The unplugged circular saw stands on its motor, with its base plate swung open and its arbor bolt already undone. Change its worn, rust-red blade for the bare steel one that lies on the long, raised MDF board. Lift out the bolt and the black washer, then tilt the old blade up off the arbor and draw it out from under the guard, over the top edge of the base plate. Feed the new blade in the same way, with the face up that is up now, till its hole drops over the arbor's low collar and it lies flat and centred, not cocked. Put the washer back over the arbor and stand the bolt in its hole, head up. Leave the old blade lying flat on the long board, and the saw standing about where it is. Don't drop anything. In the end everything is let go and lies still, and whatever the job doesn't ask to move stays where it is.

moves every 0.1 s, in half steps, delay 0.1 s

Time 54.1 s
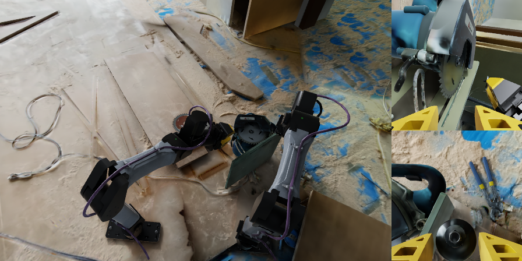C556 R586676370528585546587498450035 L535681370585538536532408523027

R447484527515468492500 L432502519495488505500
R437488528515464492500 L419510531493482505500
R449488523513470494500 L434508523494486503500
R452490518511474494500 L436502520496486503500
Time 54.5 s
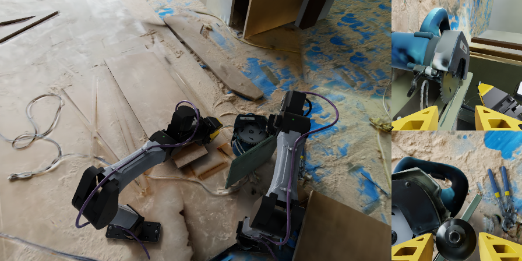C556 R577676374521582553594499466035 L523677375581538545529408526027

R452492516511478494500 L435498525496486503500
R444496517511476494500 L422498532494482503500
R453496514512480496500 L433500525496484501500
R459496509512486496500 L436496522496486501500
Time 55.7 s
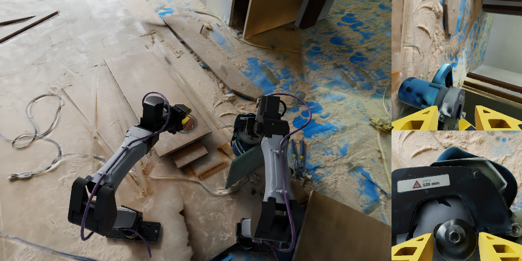C556 R560683379510581558599499484035 L495676391566540563522409535027

R496494501509504495500 L486480502
R496498501508504497500 L492480499
R494500499508504497500 L496480499
R494498501508504497500 L496480497
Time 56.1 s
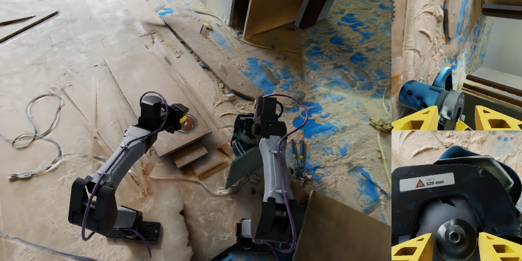C556 R559684379511580559599499483035 L493676392565540564521409536027

R494498501510504497500 L496480499
R498492500510506497500 L496480499
R500488498509506495500 L498480498
R502484500509504495500 L500482498
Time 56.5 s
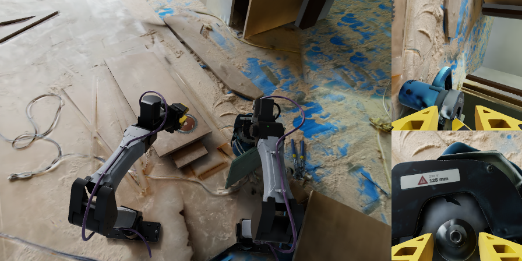C556 R557686379510580558599499483035 L493675392565540564521409535027

R504486497507504495500 L500490498
R504486497508504497500
R504488497508504497500
R502488498506504497500
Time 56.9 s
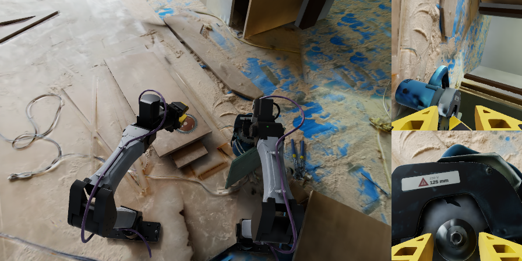C556 R557685379511580560598499483035 L493673391566539564521408534027

R502492500
hold
hold
hold
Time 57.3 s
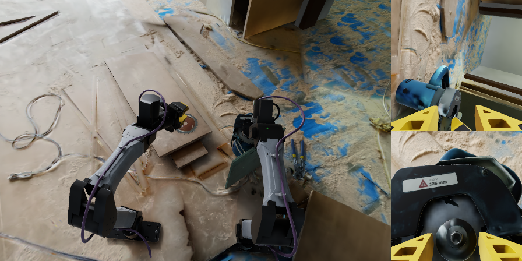C556 R557684379513578561598498481035 L493673391566539564521408534027

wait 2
R498502500
R496502501500498500500
R492504501
R490504503498496500500
R490506501
R494508501
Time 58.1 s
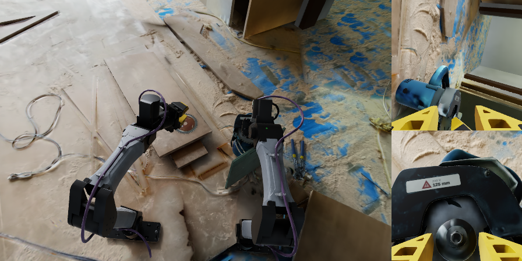C556 R557684379513578561598498482035 L493673391566539564521408534027

R496510501
R496512501
R498514500496498501500
R498514500
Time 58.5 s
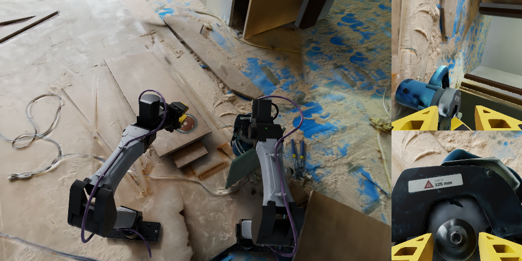C556 R556684379512578561598498482035 L493673391566539564521408534027

R498514500
R498516500
R498514500
R498512498
R498510498
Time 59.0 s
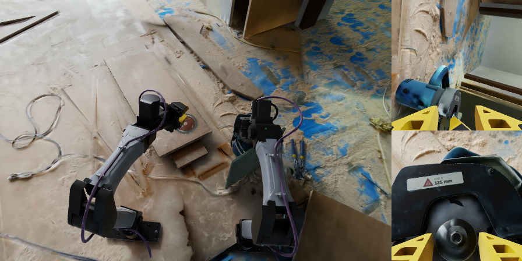C556 R556685379512578561598498482035 L493673391566539564521408534027

R496510497
R496508497
R496504497
R500502500
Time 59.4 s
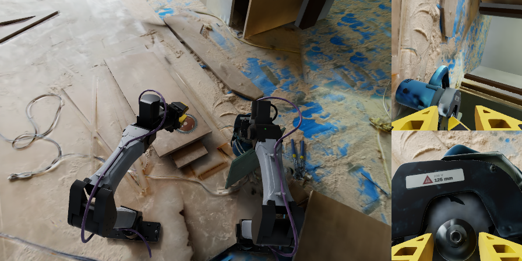C556 R556686379512579560598498483035 L493673391566539564521408534027

R502504502498500500500
R502504502
R504504503
R504504503
R505504505
R503504506
R503504504
R503504504
R501504504
R501504504
R501504504
R501504504
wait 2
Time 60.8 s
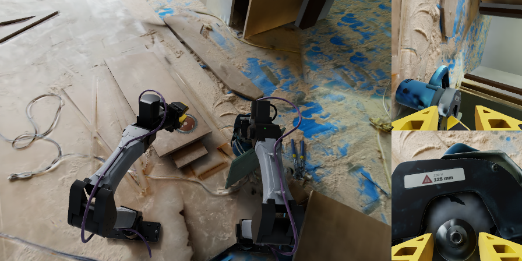C556 R556687379512579560598498483035 L493673391566539564521408534027

R500496502
R500496502
R500496502
R500496502
R500496502
R500496502500500500500
R501498504
hold
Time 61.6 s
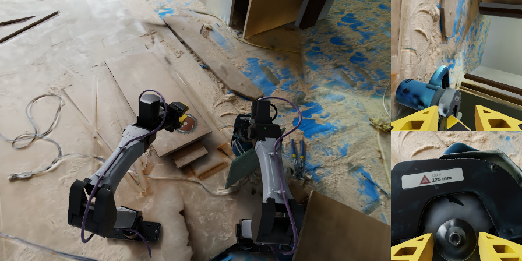C556 R556687380512579559598498483035 L493673391566539564521408534027

R500502502498500500500
hold
R500502500
R498502498
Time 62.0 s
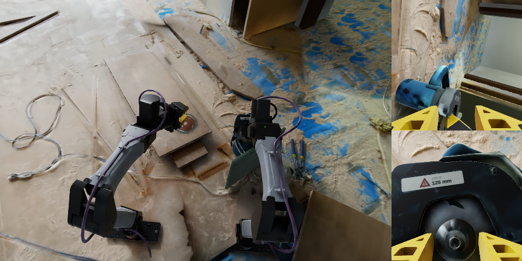C556 R556687380512580559598497483035 L493673391566539564521408534027

R498504498
R500504500498500500500
R500506500
R498506500
R498506498496500501500
R500506498
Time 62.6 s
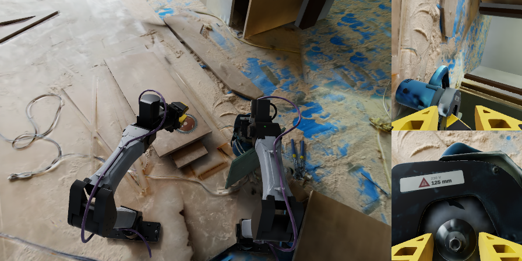C556 R556688380512580559598497483035 L493673391566539564521408534027

R499508496
R499508496
R499508494
R499508494
R499508494
R499508494
R499508494
R499506496
R499506494
R499506494
R499506496
R499506496
R499506496
R499506496
R497506494
R497504494
R497504494
R497504492
R497504492
R497504492
R497504492
R497506490
R499506492
R499508492
R501508492
R499508494
R499508494
R499510494
R499510494
R499510494
R499510494
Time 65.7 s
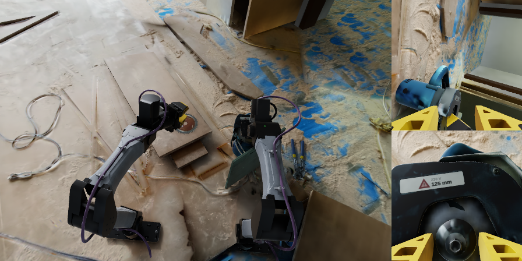C556 R556688381512580559598497483035 L493673391566539564521408534027

R501508494
R501508494
R499508494
R499508494
R499508494
R499508494
R499508496
R499506496
R499506496
R499506496
R500506498
R499506496
R499506496
R499506496
R500506498
R500506498
R500498498500500500500
R500490500502500500500
R500488498
R500486498504500499500
R500486498
R500486498
R500490498
R500492498
R500494498
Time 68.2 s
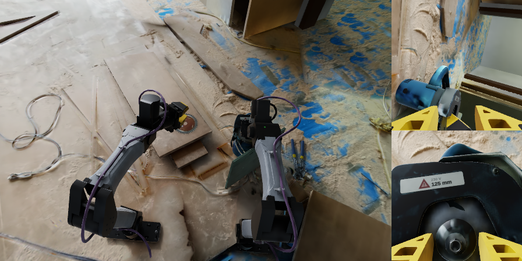C556 R556688381512580559598497483035 L493673391566539564521408534027

R500496500502500500500
R500498502
R500500502
R500502502500500500500
R501502504
R501504504
R501506504498500500500
R499506504
R498506502
R500506502
R500506502
R500506502
R500506502
R500506502
R500506502
R500506502
R500506502
R500506502
R500506502
R500506502
R500506502
R500506502
R498500502
R500496502
R500492502502500500500
R500488502
R500486502
R500484502504500499500
R500484502
R500484502
R500484502
R500484502
R500484502
R500484502
R500484502
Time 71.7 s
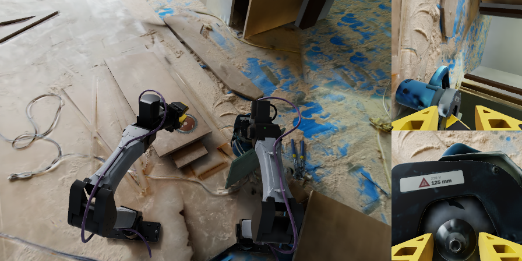C556 R556688380512580559598498483035 L493673391566539564521408534027

R499480506506500499500
R501478506508500499500
R501480506508500499500
R501480506508500499500
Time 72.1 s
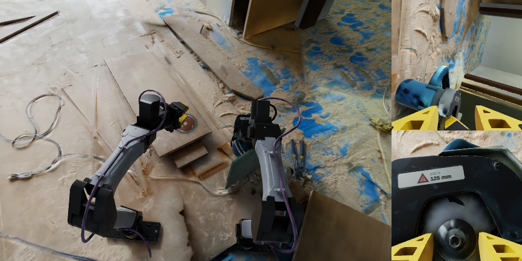C556 R556689379512581558598498483035 L493673391566539564521408534027

R501480506508500499500
R501480506508500499500
R501482506508500499500
R501486504506500499500
R501486504506500499500
R501488504506500499500
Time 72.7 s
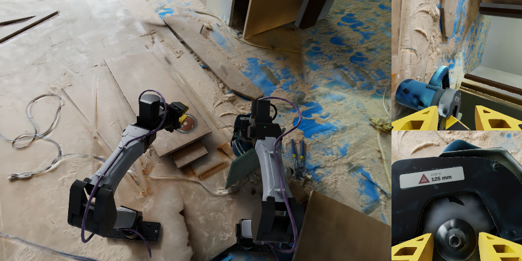C556 R556688379512581558598498483035 L493673391566539564521408534027

R501488506506500499500
R501490506506500499500
R501490506506500499500
R501490506506500499500
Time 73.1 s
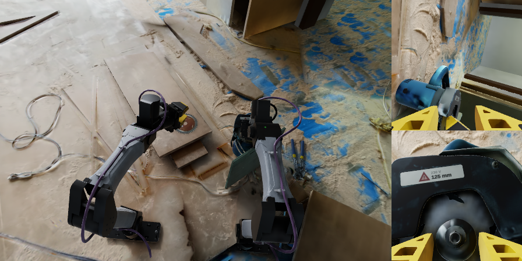C556 R556688379512581558598498483035 L493673391566539564521408534027

R501492508506500499500
R501494508
R501496508
R501496508
R501496508
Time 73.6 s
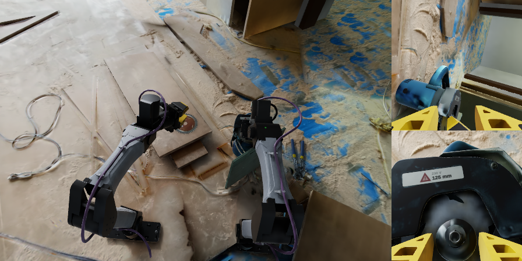C556 R556687379512580559598498483035 L493673391566539564521408534027

R501498506
hold
hold
hold
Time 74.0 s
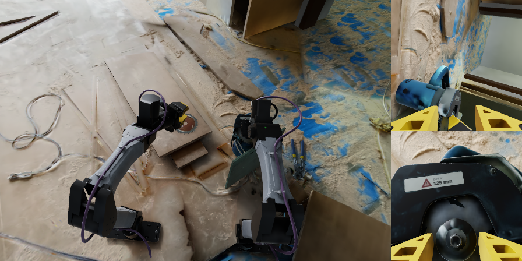C556 R556686380512579560598498483035 L493673391566539564521408534027

hold
R500504498
R500504498
R500504498
R500504498
R500504498
R499504496
R499506496
R499508496
R499510494
R499510496496500501500
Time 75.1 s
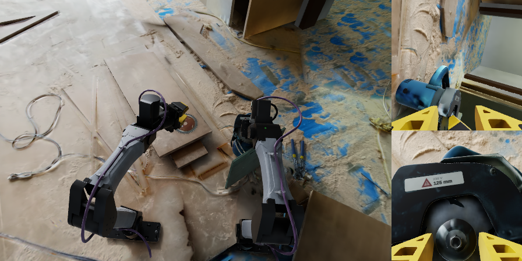C556 R556686380512579560598498483035 L493673391566539564521408534027

R500508498
R500508500
R500510500
R500510500
R500512500
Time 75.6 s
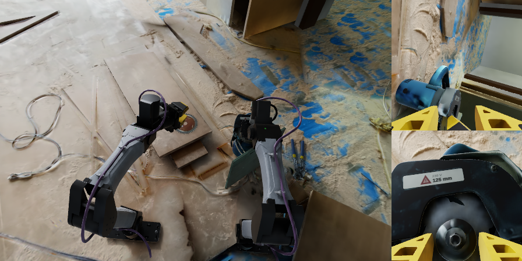C556 R556687379512579560598498483035 L493673391566539564521408534027

R500510502496500501500
R501510504
R501510504
R501510504
R501512504
R501512504
R501512504
R501512504
R501512504
R501512504
R500512502
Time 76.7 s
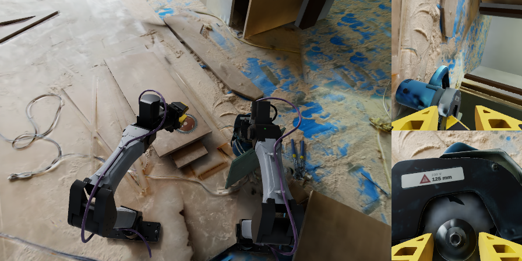C556 R556688380512579560598498483035 L493673391566539564521408534027

R500510502
R500506500
R500504500
R500504498
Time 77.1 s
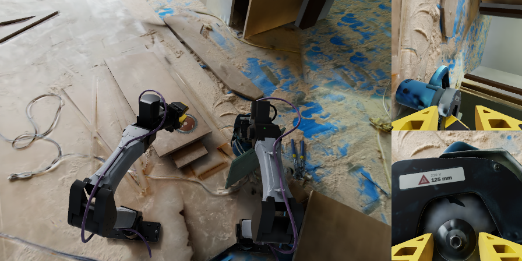C556 R556689380512580559598498483035 L493673391566539564521408534027

R500504498
R500504498
R500504498
R500504498
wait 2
R500504498
R500504498496500501514
R500504498496500501507
hold
R497504496
